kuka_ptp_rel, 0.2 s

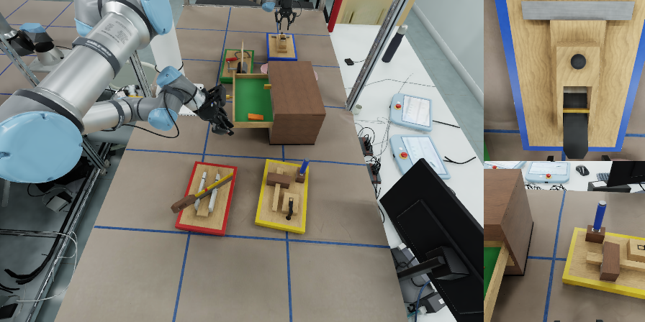R joints 20 -132 143 -45 67 71, 344 -471 276, 62 4 -79, 7 -100 0, 37. L joints -74 -110 -69 -137 -156 -138, 614 529 172, 0 -46 -89, 100 2 -1, 48. Camera 415 -1131 1006, -2 57 -82, 100 5 1

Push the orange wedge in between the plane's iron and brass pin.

R: GRIP(36.4)
L: PTP_REL {A1 0.13, A2 -0.07, A3 0.00, A4 -0.08, A5 0.08, A6 -0.16}
L: GRIP(48.3)
